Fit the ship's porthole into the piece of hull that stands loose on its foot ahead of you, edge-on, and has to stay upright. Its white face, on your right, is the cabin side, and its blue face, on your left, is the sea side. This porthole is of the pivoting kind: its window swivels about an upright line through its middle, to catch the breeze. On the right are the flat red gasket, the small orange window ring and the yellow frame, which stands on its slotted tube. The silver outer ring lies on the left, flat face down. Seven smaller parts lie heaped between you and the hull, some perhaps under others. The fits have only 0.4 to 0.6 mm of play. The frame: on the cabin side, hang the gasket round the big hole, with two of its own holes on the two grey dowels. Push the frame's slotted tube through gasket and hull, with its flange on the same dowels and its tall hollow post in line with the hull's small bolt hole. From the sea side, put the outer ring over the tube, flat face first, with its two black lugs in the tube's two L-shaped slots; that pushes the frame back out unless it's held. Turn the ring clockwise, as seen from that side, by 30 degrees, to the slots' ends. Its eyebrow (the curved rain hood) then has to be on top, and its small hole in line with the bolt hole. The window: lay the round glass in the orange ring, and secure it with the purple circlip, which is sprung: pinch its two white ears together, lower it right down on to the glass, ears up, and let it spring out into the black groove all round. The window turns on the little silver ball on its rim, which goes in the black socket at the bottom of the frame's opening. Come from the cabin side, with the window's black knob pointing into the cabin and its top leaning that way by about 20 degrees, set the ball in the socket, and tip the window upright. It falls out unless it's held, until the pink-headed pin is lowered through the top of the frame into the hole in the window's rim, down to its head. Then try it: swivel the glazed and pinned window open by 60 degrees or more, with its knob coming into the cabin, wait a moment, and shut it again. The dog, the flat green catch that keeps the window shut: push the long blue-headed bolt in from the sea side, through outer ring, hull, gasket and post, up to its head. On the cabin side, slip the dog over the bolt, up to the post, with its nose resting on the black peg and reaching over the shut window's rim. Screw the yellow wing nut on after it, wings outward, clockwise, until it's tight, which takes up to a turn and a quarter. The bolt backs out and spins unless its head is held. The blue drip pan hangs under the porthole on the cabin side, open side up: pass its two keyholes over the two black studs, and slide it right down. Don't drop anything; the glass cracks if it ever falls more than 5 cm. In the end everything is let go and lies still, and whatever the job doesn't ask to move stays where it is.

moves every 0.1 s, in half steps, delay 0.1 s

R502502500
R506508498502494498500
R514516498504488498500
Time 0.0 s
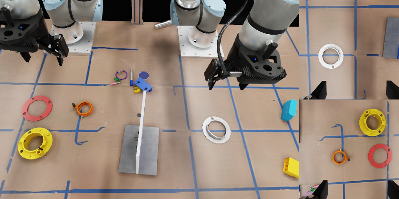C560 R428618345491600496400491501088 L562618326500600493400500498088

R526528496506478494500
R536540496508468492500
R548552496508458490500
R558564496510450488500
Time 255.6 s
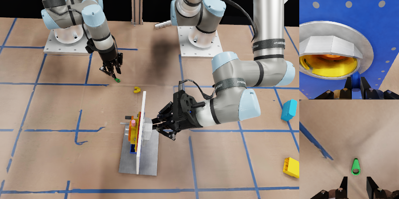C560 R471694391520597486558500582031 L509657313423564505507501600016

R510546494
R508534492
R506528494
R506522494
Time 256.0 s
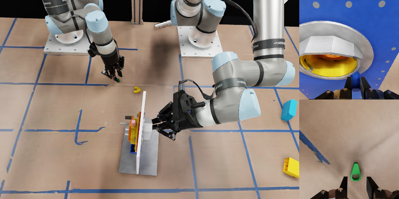C560 R472699391519597487558500581031 L509657313423564504507501600016

R506520494
R504518494
R504512496
R502508496
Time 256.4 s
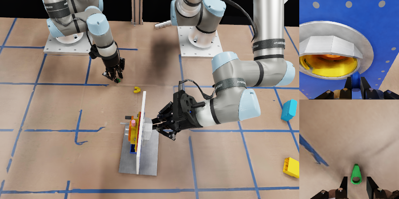C560 R472702390519597487558500581031 L509657313423564504507501600016

R502504496
hold
R502500498498500500470
R502500498498500500470
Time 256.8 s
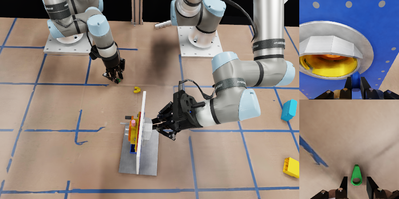C560 R472702390519597487558500581031 L509657313423564504507501600016

R502500498498500500470
hold
R500500500500500500482
R498500500500500500483
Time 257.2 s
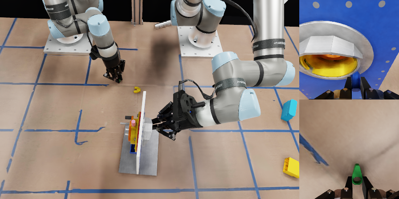C560 R473702390519597486558501581018 L509657313423564504507501600016

R498494502502500500483
R498490502
R498478502
R500466500
R500458498
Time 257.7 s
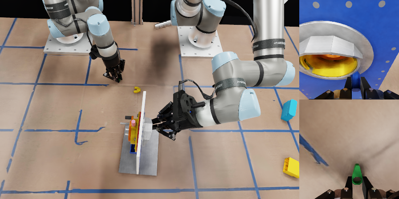C560 R472701390518597487558500581018 L509657313423564504507501600016

R500452498
R500450498
R500452498
R500462498
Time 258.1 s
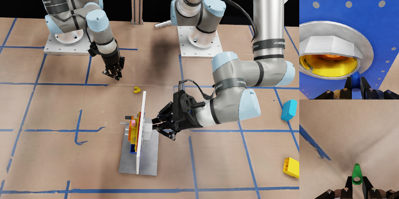C560 R472695390518597487558500581018 L509657313423564504507501600016

R500474498
R500484498
R500492498
R502496498
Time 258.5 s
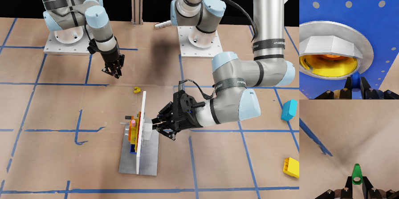C560 R472693390518597487558500581018 L509657313423564504507501600016

R502498500
R500498500
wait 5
R502504500502502500490
R504506498510510498490
R510512494522524492490
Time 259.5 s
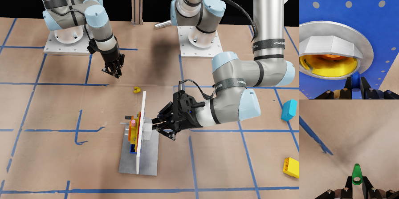C560 R472692390519597487558500581018 L509657313423564504507501600016

R516514490538542486490
R522514484554560482490
R526510478570578478490
R530502470584594476490
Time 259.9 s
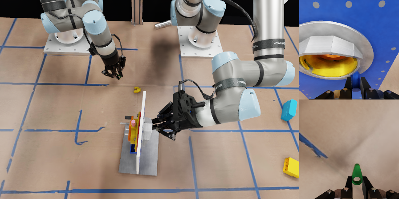C560 R474694389523597500572483568018 L509657313423564504507501600016

R532488460598608474490
R532472446608620474490
R532454430618628476490
R526436410626632478490
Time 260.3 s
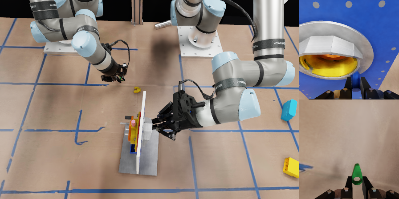C560 R478693384539589524588456517018 L509657313423564505507501600016

R520422390630634480490
R510410372632630482490
R498406358630624482490
R486406350624614484490
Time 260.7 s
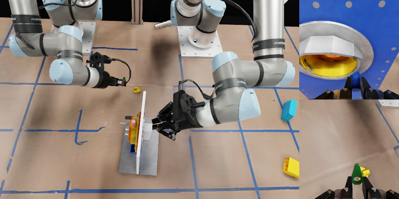C560 R481683372564567538574460446018 L509657313423564505507501600016

R476412350614602484490
R470422360600588486490
R470436380584570488490
R474454408562552490490
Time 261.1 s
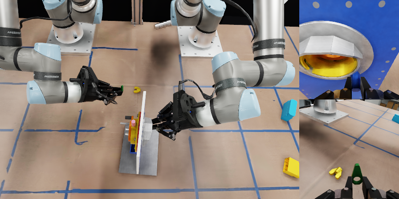C560 R478673355583545533541490409018 L509657313423564505507501600016

R482470440540532492490
R488484464524518496490
R494492482512510498490
R498498490506504500490
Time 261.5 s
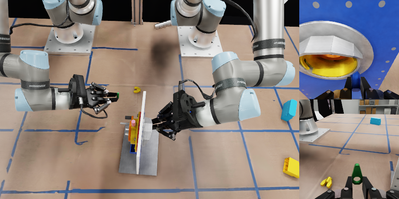C560 R476669348588538528529505404018 L509657313423564505507501600016

R500500496
hold
hold
R500498494502502500490
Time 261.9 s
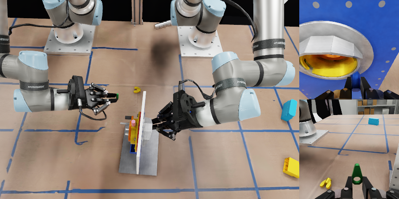C560 R476669347588537528528506404018 L509657313423564505507501600016

R502494482510508500490
R504488462520516500490
R506480440534526500490
R506474418546534500490
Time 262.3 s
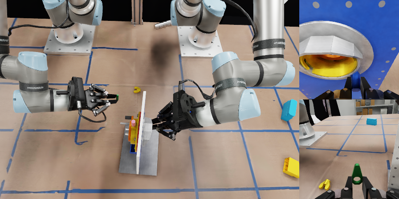C560 R477668344590536526524511403018 L509657313423564505507501600016

R508468400556542498490
R506464388564544496490
R504462382568546494490
R502462384568544494490
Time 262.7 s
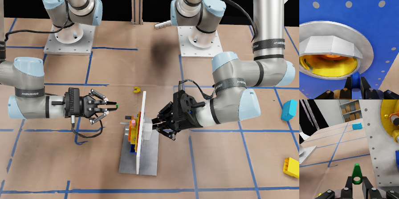C560 R478664332594530518507534406018 L509657313423564505507501600016

R500464392562540492490
R500468408554532492490
R498476430540524494490
R498484454526516496490
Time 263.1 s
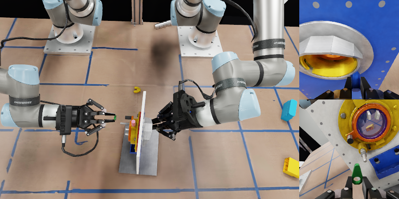C560 R478660319597524510494556418018 L509657313423564505507501600016

R498490474516508498490
R500494486508504498490
R500498494
hold
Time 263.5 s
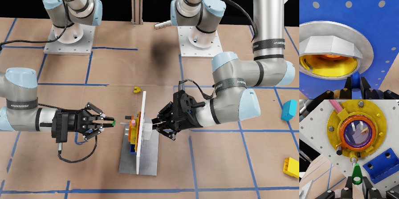C560 R478659316597522508492562422018 L509657313423564505507501600016

hold
hold
hold
hold
